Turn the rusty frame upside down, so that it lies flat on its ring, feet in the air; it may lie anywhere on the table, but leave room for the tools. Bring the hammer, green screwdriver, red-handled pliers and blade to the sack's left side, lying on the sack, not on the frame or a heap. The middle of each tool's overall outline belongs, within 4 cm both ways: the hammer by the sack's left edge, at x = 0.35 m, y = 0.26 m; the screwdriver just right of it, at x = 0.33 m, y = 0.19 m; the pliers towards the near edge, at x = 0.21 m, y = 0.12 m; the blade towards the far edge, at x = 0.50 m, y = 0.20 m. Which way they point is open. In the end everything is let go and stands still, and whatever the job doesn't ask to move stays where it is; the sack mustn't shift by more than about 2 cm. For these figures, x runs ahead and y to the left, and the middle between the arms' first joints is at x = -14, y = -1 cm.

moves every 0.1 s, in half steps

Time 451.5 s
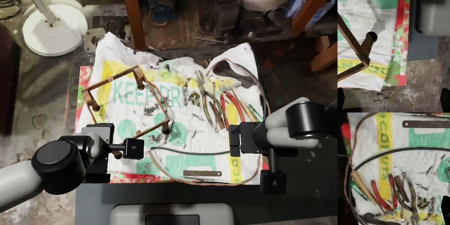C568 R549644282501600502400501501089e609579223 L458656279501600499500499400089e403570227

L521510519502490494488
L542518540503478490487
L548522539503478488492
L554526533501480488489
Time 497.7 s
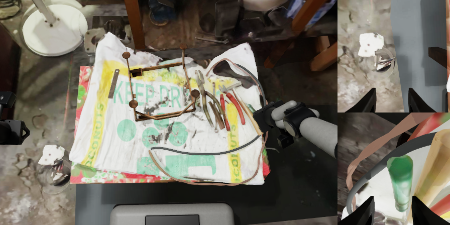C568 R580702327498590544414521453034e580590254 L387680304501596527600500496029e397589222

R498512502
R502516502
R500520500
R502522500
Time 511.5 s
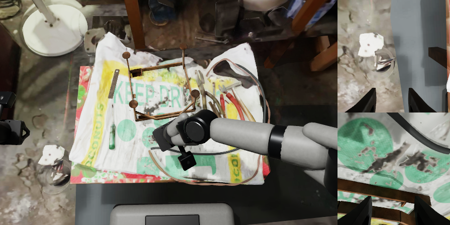C568 R499690306483594530413500451039e570590260 L387680304501596527600500496029e397589222

R619526552506508500500e537490482
R690534570508512496500e555484473
R736532563508512492500e564478464
R753520544505510490500e564476460
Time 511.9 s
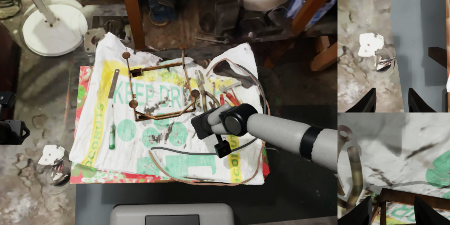C568 R533695317486593534411503455039e578588256 L387680304501596527600500496029e397589222

R747506519503506490500e560474457
R726496500501504490500e552474459
R682490486497502490500e540478466
R616490488498502494500e525486479
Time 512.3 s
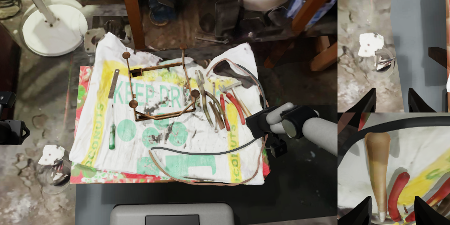C568 R573696316493594534410508457039e587584249 L387680304501596527600500496029e397589222

R548492497e510494491
R506496504
R498496506
R498496506
R498496506
R500496506
R500496506
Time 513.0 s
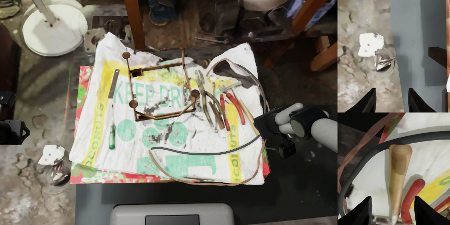C568 R576695316493594534410508457039e588583248 L387680304501596527600500496029e397589222

R500498502
hold
hold
R498512502
R494522502500502500500
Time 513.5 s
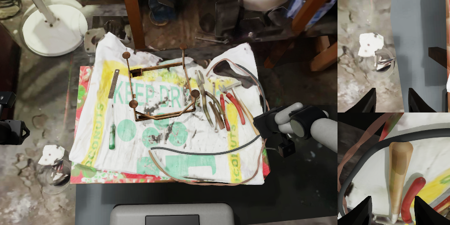C568 R576696317493594534410508457039e588584248 L387680304501596527600500496029e397589222

R490532501500504500500
R492526498
R498524500
R502526502
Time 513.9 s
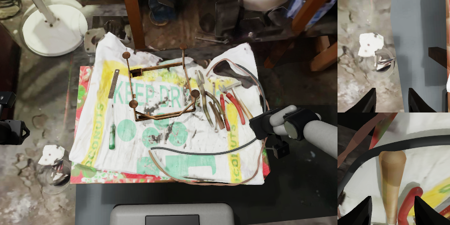C568 R575700317493594534409508459039e587588249 L387680304501596527600500496029e397589222

R502528500
R500532496
R500532500
R500528500
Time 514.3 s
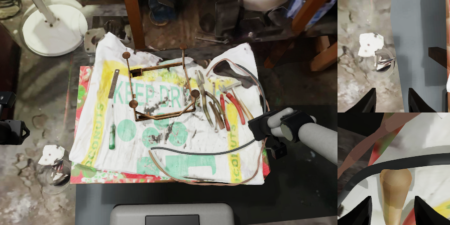C568 R575706318494594535409509459039e585592250 L387680304501596527600500496029e397589222

R498518496498502500461
R498508496500502500461
R502502500500502500476
R504502500500500500479
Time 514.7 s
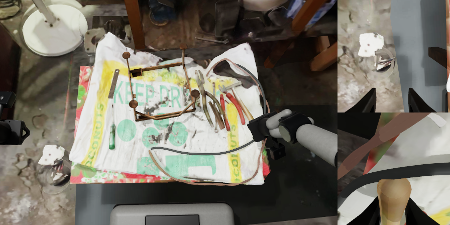C568 R575707317493594534409509459022e584593250 L387680304501596527600500496029e397589222

R502500500500500500479
R502500500500502500479
R504488500
R504478502
R502480502
R508474502
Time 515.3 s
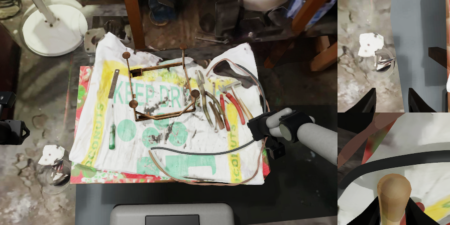C568 R574705317492594535409508459022e585591250 L387680304501596527600500496029e397589222

R510470495
R510466495
R512474501
R508476498
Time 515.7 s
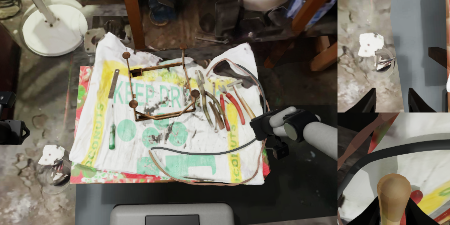C568 R575700316492594535409508459022e587587249 L387680304501596527600500496029e397589222

R505474488
R503470486
R509468487
R510478495
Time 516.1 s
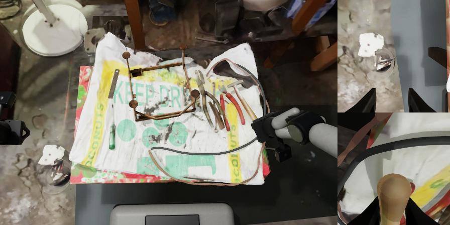C568 R574696314492594534409508459022e589583247 L387680304501596527600500496029e397589222

R508488502
R506496500
R506496500
R506496500
R506496500
R504496502
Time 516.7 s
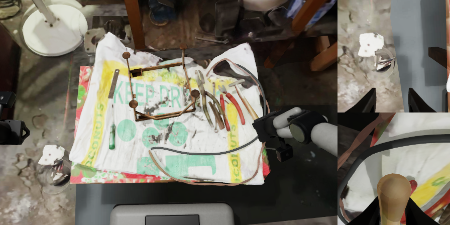C568 R575695314493594535409508459022e590582246 L387680304501596527600500496029e397589222

hold
hold
hold
R486494507e498498502
R451474525506502504490e494490506
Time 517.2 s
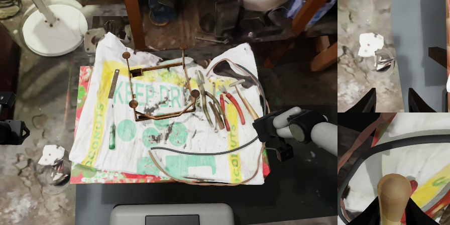C568 R574695314494594534409509460022e590581247 L387680304501596527600500496029e397589222

R396442548515504511490e489478511
R345408566519504515490e483466517
R305382563519502517490e475462523
R284364540515498517490e473456523
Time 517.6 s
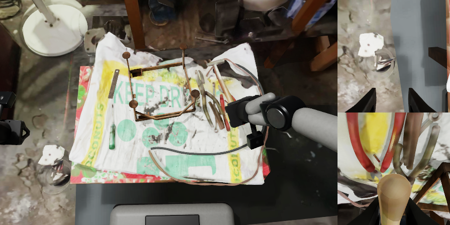C568 R545677323488589544406504465022e587575249 L387680304501596527600500496029e397589222

R286356506511496513490e471450522
R300360473507494510490e469448518
R321370442502488506490e469448514
R348384424500486500490e471452512
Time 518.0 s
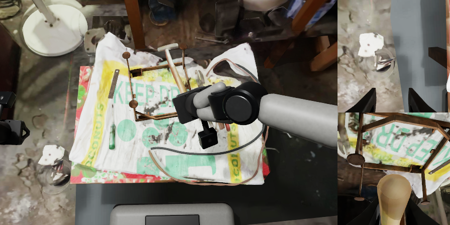C568 R508651315481587545408500462022e582565252 L387680304501596527600500496029e397589222

R384406420500486496490e474460507
R416430430500488496490e480468505
R451460455500492496490e486482503
R479482485e494492502
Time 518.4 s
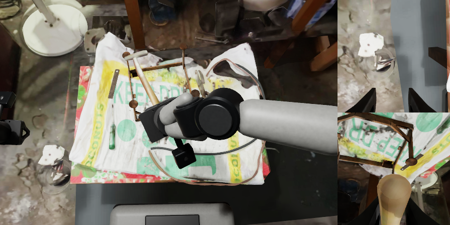C568 R494640302481588543410502456022e578559253 L387680304501596527600500496029e397589222

R492492502
R496496506
R496496504
R494496504
R496496504
R496496504
R496498504
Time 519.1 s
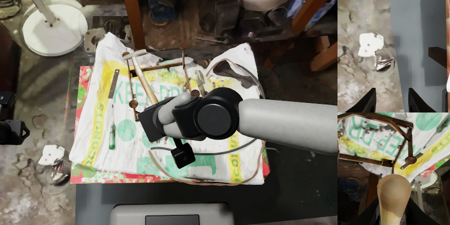C568 R493639303481588543410502455022e578559253 L387680304501596527600500496029e397589222

hold
hold
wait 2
R496506504e498508504
R481520515500498504490e491526517
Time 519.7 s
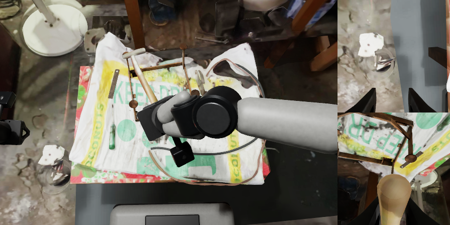C568 R492639304480588544411503455022e577561254 L387680304501596527600500496029e397589222

R461542528500500508490e478552531
R440566533497500510490e464580542
R418584535495502514490e448604547
R398594532495502518490e436622542
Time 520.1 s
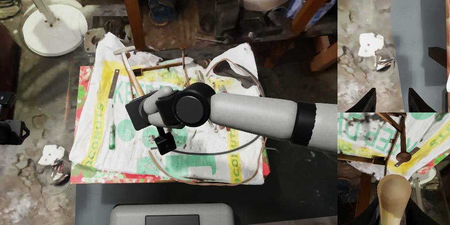C568 R481652313476586545410497457022e569576261 L387680304501596527600500496029e397589222

R385606518491506521490e424636530
R374610505487508523490e411640517
R369610489485512523490e402638499
R368606473483514521490e397628484
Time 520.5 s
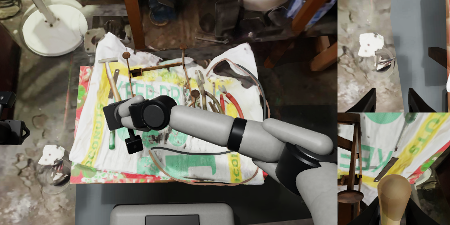C568 R460674317469586541408483465022e553602264 L387680304501596527600500496029e397589222

R376598459479514519490e398612469
R385586446479514519490e404592463
R399572443479514515490e414570461
R413554443481512513490e426552464
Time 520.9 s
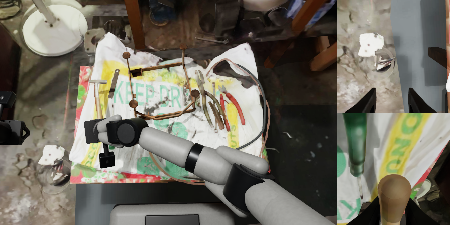C568 R441692309465588533407471479022e536619257 L387680304501596527600500496029e397589222

R429534452485508511490e444534471
R454516468490504509490e465518482
R475502487496502504490e486506493
R488496497
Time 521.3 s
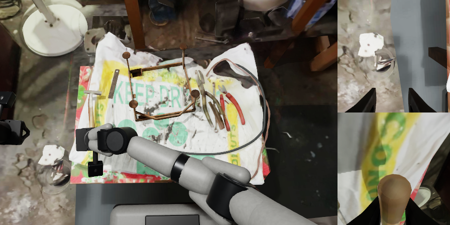C568 R435696304463588529407467484022e529623254 L387680304501596527600500496029e397589222

R492494498
R494494498
R494496498
R494496498
R494496496
R496496498
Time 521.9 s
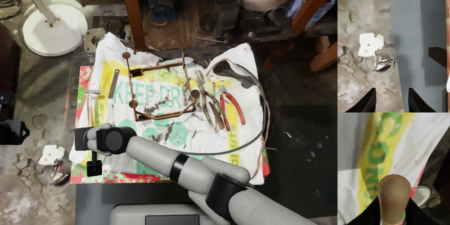C568 R434695304463588529407466484022e529623254 L387680304501596527600500496029e397589222

hold
hold
hold
R500512498
R500524498
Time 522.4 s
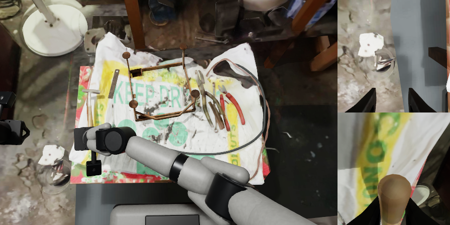C568 R434696304463588530407466483022e528623254 L387680304501596527600500496029e397589222

R500532498
R502534498
R500528500
R498516500
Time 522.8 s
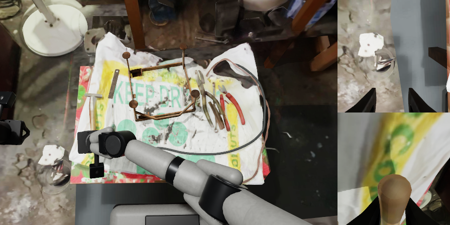C568 R434702303463588529407467483022e525623253 L387680304501596527600500496029e397589222

R498510502
R498512504
R500510504500500502514
R502504502500500502513
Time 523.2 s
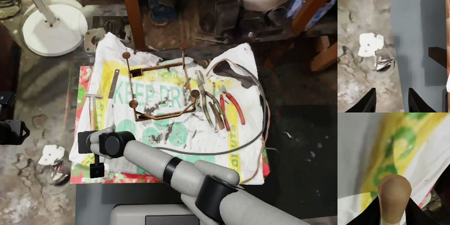C568 R433703304462588529408466483027e524622253 L387680304501596527600500496029e397589222

R502502500500500500512
R506506500
R510510499
R508508500
R508508500
R510496497
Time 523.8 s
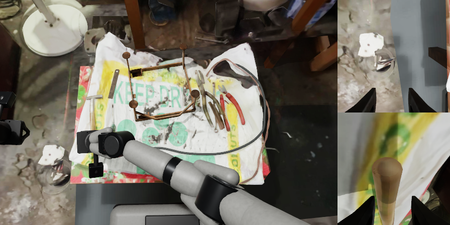C568 R433702304462588530408466483033e524623253 L387680304501596527600500496029e397589222

R508482498
R506474496
R508480498
R508480496
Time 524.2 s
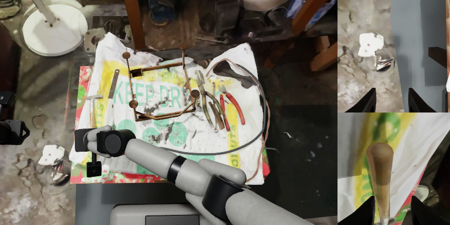C568 R433697304462587530408465484033e528623253 L387680304501596527600500496029e397589222

R510480495
R508474496
R508480496
R506492496
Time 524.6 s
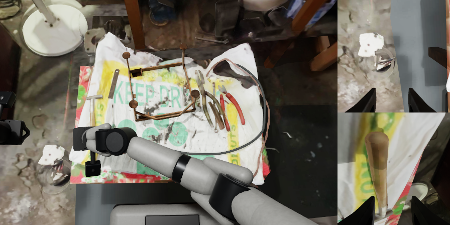C568 R434692304461587530408465484033e531623254 L387680304501596527600500496029e397589222

R506502496
R504504496
R504504496
R502504496
R504504496
hold
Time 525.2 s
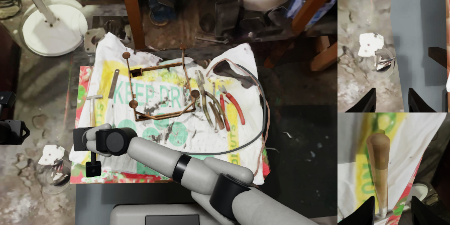C568 R434693303462587530408465483033e531623254 L387680304501596527600500496029e397589222

hold
hold
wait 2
R510502501502496500500e510498503
R544510508508488496500e537488512
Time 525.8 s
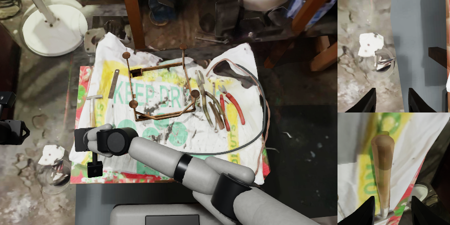C568 R436693303462587530408466480033e534622255 L387680304501596527600500496029e397589222

R595518517511476489500e571474522
R652526526513468481500e602454529
R696520529513464475500e622430529
R720506524507466474500e629410521
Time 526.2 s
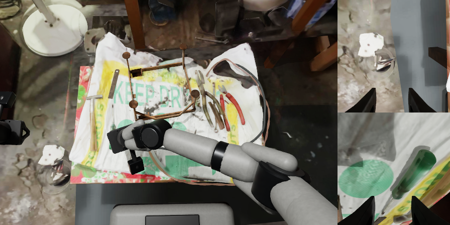C568 R465697305466590527412480456033e552613259 L387680304501596527600500496029e397589222

R723486518501472474500e623398511
R707472513497480476500e606396498
R666466503495488482500e580412490
R602472500497494490500e549442489
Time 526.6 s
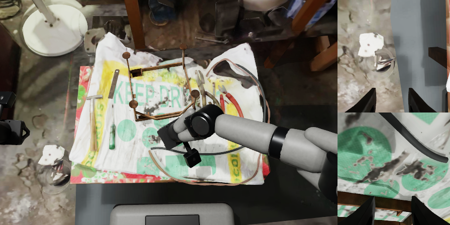C568 R502693306477595522417492446033e570596259 L387680304501596527600500496029e397589222

R540486500e520476495
R500494498
R492500494
R494500496
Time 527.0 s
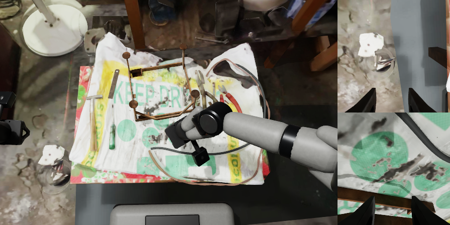C568 R505691306478595522417493445033e573593259 L387680304501596527600500496029e397589222

R494500496
R494500496
R496500498
R496500498
hold
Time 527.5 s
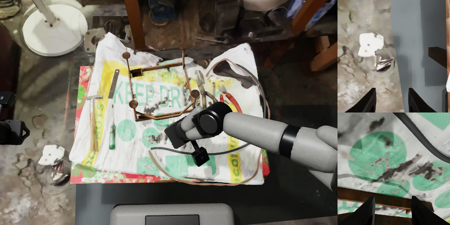C568 R505691306477595521417492445033e573593259 L387680304501596527600500496029e397589222

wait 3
R513504511500504500500e500500500
R550514539502508498500e502498500
R606524576508516492500e506494500
R658526602511522487500e510488497
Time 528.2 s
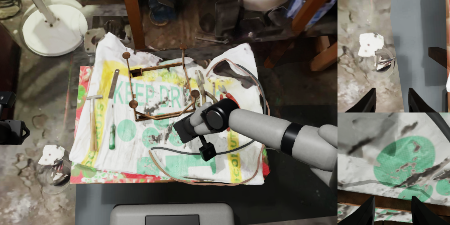C568 R516695313480595523414494449033e573593259 L387680304501596527600500496029e397589222

R690516610513526487500e512484497
R706500603515524485500e514482497
R693488584513520485500e512484497
R657482560511516489500e510486497
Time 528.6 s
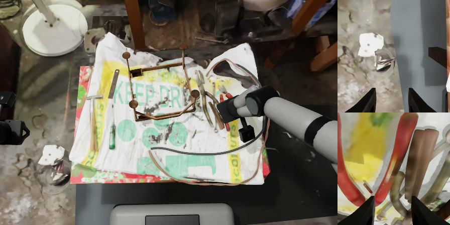C568 R552697330492595532408505462033e574591258 L387680304501596527600500496029e397589222

R600484535508510494500e506490498
R545488518504504498500e504494500
R515492509
R502494506
